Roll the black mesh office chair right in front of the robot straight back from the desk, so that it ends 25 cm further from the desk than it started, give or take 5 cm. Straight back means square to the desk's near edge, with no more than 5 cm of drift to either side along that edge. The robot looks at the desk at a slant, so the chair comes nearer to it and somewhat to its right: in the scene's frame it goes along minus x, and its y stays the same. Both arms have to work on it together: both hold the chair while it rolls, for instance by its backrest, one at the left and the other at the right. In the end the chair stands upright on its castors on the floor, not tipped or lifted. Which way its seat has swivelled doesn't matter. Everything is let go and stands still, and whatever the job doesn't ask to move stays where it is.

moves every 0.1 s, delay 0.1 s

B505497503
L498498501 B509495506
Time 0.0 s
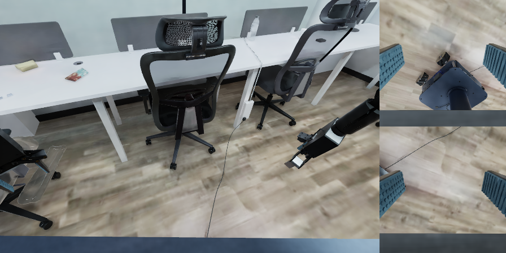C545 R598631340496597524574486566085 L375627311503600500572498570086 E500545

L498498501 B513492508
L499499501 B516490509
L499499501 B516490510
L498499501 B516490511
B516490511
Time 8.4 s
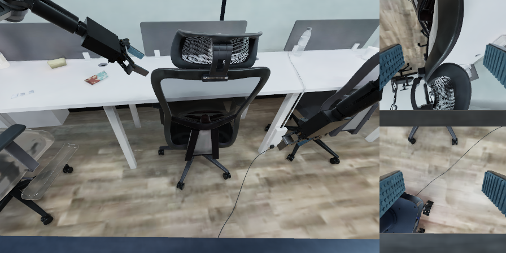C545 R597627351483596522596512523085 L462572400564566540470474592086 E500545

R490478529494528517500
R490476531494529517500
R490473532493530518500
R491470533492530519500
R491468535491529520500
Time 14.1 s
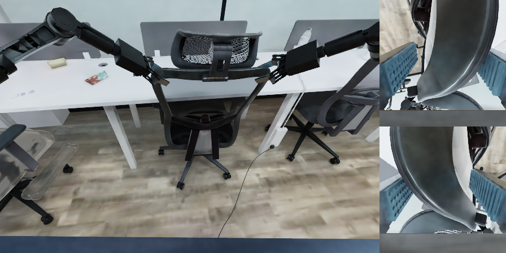C545 R575587416436562546470535411062 L477588409563566541468474591061 E500545

R499501501500500500486 L501501501500500500486
R499501501500500500486 L501501500500500500486
R499501500500500500486 L500501500500500500486
R500501500499501500486 L500501500500500499486
R500501500499501501486 L501500500500500499486
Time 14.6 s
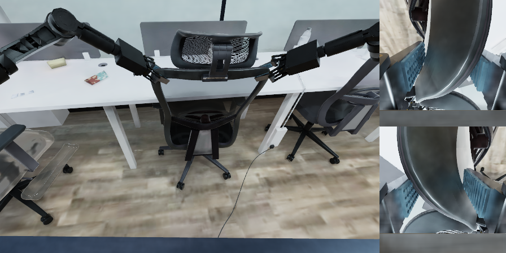C545 R575586417436561547470536412047 L477588411563565542468473591043 E500545

R499501500499501501486 L500501499499500500486
R499501500499501500486 L500501499499499500486
R500501499499501500493 L501500500499499500486
R500501499499501501493 L501501500499499500493
R499500500499501501493 L501501500499499499493
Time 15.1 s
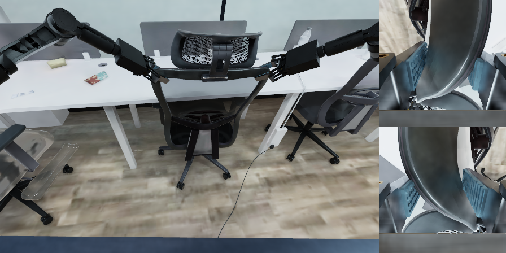C545 R576586417437561547470537412045 L477588411563565542468473591039 E500545

R499500498 L500501497499499499493
R500501496 L500501495
R501501493 L501501493
R501501491 L502501491
R501501488 L502501488
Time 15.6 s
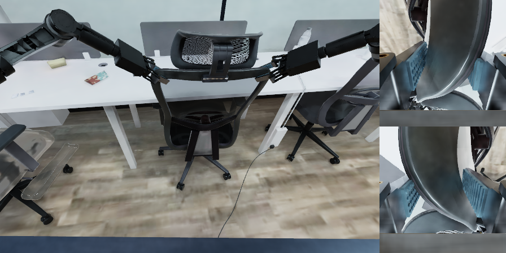C545 R576586415437561548470538412045 L477588409564565542469472591039 E500545

R502501486 L502500486
R502501486 L501500486
R502501486 L501501486
R502501485 L501501486
R502500485 L502501485
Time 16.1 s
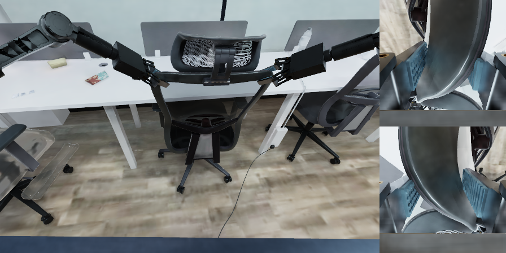C545 R576586409437561548470538412045 L478588402563565542469472591039 E500545

R502501486 L502501485
R502501486 L501501486
R501501486 L501501486
R502501485 L502500485
R502501485 L502501485
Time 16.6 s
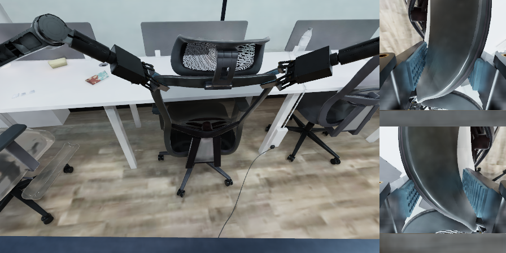C545 R577586402437561548471538412045 L479588395563565542469471591039 E500545

R502501486 L502501485
R502501486 L501501486
R502501485 L501501486
R502501485 L502501486
R502501486 L502500485
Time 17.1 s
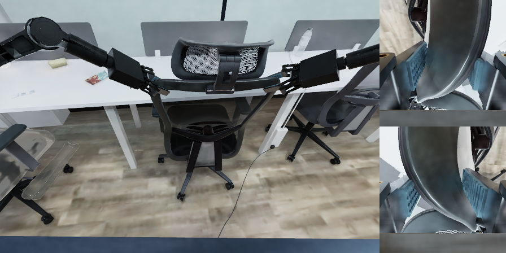C545 R578586394437561548471538412045 L479588388563565542469471591039 E500545

R502501486 L501501485
R501501485 L501501486
R502501485 L502501486
R502501485 L502501485
R501501486 L502501485
